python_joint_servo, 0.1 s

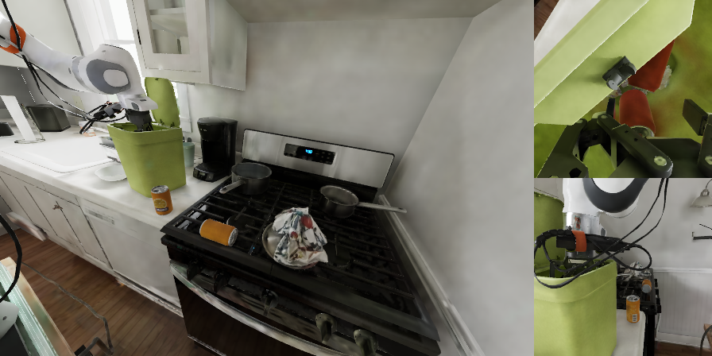R joints 4 -7 13 -127 1 130 59, 526 165 193, 15 6 -99, 66 74 14, 80. Camera 139 -589 438, 82 37 -44, 46 -88 10
arm.servo_j([0.066, -0.115, 0.233, -2.219, 0.023, 2.270, 1.030])
arm.gripper.move(0.080)

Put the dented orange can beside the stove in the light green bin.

arm.servo_j([0.066, -0.114, 0.233, -2.209, 0.023, 2.259, 1.031])
arm.gripper.move(0.079)
